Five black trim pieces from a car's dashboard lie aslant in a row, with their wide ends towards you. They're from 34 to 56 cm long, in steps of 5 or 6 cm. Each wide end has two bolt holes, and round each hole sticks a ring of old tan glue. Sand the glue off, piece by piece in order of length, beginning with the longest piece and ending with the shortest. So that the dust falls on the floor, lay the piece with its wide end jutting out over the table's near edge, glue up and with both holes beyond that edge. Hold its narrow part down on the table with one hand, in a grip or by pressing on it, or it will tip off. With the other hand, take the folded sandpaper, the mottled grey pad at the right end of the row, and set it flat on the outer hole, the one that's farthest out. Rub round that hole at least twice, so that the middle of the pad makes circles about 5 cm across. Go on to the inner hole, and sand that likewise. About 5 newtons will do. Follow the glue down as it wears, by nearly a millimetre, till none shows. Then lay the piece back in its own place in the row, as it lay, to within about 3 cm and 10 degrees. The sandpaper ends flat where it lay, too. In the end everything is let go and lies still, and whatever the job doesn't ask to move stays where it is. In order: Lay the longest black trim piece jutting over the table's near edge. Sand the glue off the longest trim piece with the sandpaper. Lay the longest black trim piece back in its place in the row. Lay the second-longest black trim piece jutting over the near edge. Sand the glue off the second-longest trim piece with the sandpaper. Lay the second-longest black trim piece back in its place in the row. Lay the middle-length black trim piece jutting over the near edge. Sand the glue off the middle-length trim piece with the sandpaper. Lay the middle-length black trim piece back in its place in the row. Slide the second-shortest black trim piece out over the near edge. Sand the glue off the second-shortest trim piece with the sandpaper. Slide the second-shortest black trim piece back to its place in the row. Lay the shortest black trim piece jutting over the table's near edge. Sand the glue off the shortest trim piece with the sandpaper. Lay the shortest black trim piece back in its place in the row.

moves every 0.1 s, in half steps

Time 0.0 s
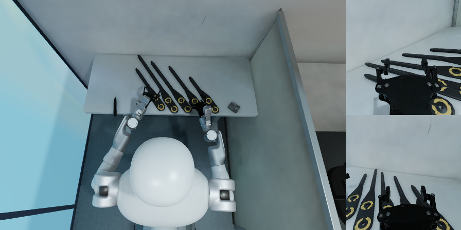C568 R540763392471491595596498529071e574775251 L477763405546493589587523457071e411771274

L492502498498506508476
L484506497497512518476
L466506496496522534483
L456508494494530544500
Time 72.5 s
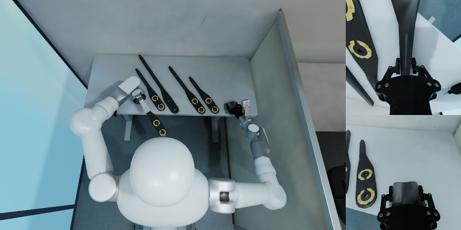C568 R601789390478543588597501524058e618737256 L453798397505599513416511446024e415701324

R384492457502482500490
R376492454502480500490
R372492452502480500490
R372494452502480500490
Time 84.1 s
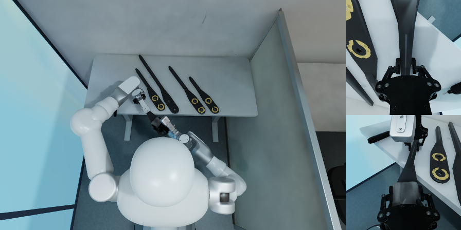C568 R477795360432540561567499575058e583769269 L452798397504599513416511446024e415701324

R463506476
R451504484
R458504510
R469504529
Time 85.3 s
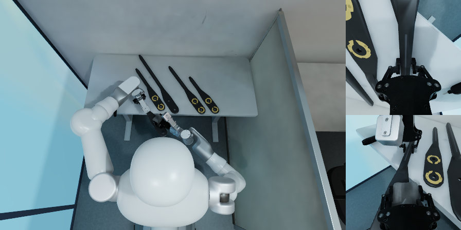C568 R480795366431540561566499575058e583768272 L452798397504599513416511446024e415701324

R508508450
R492508448e502508464
R470506455e485514475
R458506464
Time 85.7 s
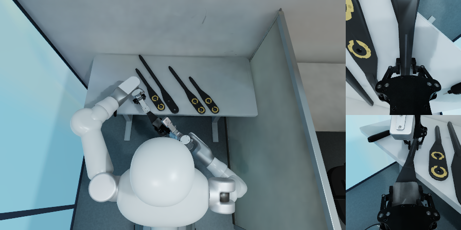C568 R479795359432540561567499575058e584769266 L452798397504599513416511446025e415701324

R449504480
R448504494
R459504518
R470504533
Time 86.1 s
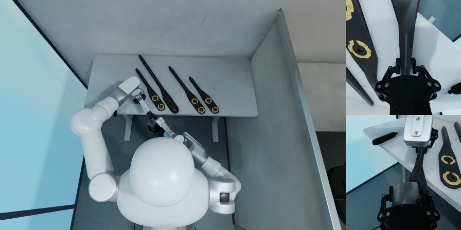C568 R469796360431540560566500575058e577772270 L452798397504599513416511446025e415701324

R490504543
R506504544
R530504539
R543506530
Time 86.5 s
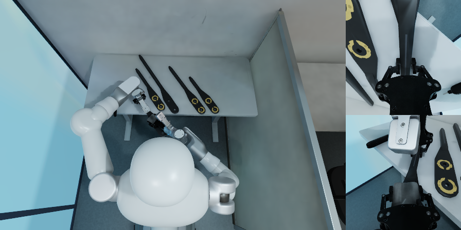C568 R471795367430540560565500576057e576771274 L452798397504599513416511446025e415701324

R553506510
R554506495
R541508474
R528508459
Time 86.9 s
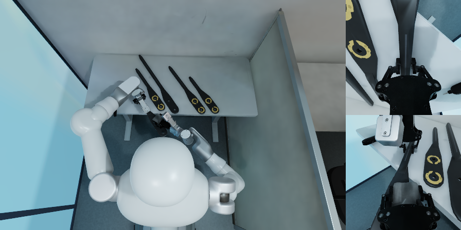C568 R480795366431540561566499575057e582769271 L452798397504599513416511446025e415701324

R508508450
R494508448
R472506453
R458506462
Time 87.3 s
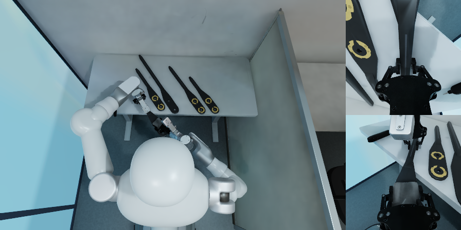C568 R478795359432540561567499575057e583770266 L452798397504599513416511446025e415701324

R447504480
R446504497
R459504520
R472504533
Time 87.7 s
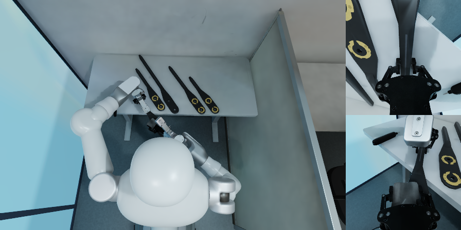C568 R469796360431540560566500575057e577772270 L452798397504599513416511446025e415701324

R492504542
R508504544
R530504539
R544506532
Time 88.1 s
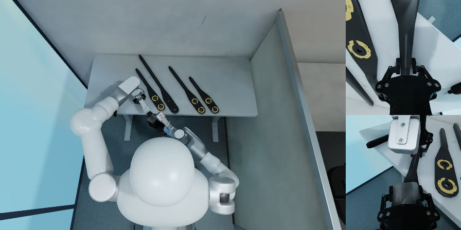C568 R471795367430540560565500576057e576771274 L452798397504599513416511446025e415701324

R553500512
R554498495
R531498489
R508500492
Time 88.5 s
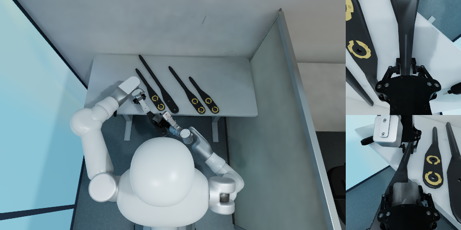C568 R479795368432541561566499575057e581769272 L452798397504599513416511446025e415701324

R500500496
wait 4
R498496498
R498494498
R500474500
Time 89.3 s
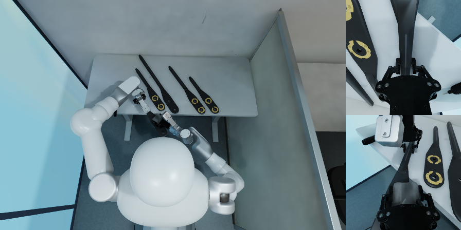C568 R479795367431541560566500575057e582769272 L452798397504599513416511446025e415701324

R502456502
R527456511502504502490
R551466518502508502490
R595484526502514498490 L500498500500500500523
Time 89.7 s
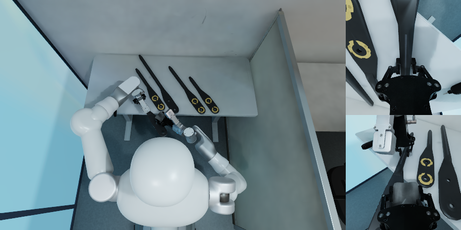C568 R486788368433541562568501573057e586767271 L452798397504599513416511446026e415701324

R621492528502518498490 L500498500500500500523
R640498531500520500490 L500496502500500500518
R639498527500518500490 L500496500500500500505
R642498529500520498490 L498478500
